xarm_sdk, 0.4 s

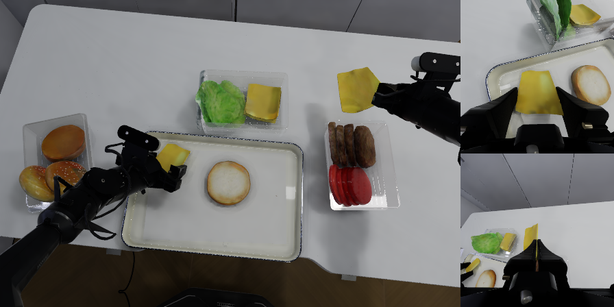R 510 -245 185, 67 34 -66, 19 -94 -29, 1. L 368 166 29, 51 -33 -80, -33 -93 17, 71. Camera 156 11 759, 33 3 -95, 11 -99 1
right.set_servo_cartesian([509.6, -245.5, 185.1, -156.4, -44.0, -5.6])
right.set_gripper_position(11)
left.set_servo_cartesian([368.1, 165.6, 29.0, 168.3, -35.4, -12.9])
left.set_gripper_position(607)

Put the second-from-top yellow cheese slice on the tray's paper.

right.set_servo_cartesian([509.7, -245.6, 184.9, -156.5, -44.0, -5.6])
right.set_gripper_position(1)
left.set_servo_cartesian([368.0, 165.5, 28.9, 168.2, -35.4, -12.8])
left.set_gripper_position(715)
